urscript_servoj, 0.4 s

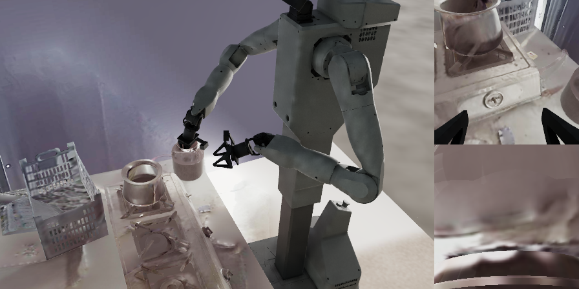R joints -28 -54 63 99 54 -4 71, 489 -299 140, 20 -20 -96, 71 70 1, 25. L joints -5 34 -46 -123 34 23 -38, 429 15 286, 85 -31 -42, -34 -94 0, 69. Torso joints -46. Base. Head 0 54. Camera 896 1449 1393, -26 -78 -56, -95 31 0
servoj([-0.4884, -0.9474, 1.0924, 1.7347, 0.9497, -0.0768, 1.2310]) # right
rq_move(184) # right
servoj([-0.0878, 0.6005, -0.8089, -2.1454, 0.5870, 0.4093, -0.6569]) # left
rq_move(58) # left
set_torso([-0.046])
set_base([0.000, 0.000, 0.0000])
set_head([0.0000, 0.9419])

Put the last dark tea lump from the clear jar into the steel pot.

servoj([-0.4805, -0.9553, 1.1134, 1.7289, 0.9853, -0.0463, 1.1931]) # right
rq_move(60) # left
set_base([0.000, 0.000, 0.0002])
set_head([0.0000, 0.9404])
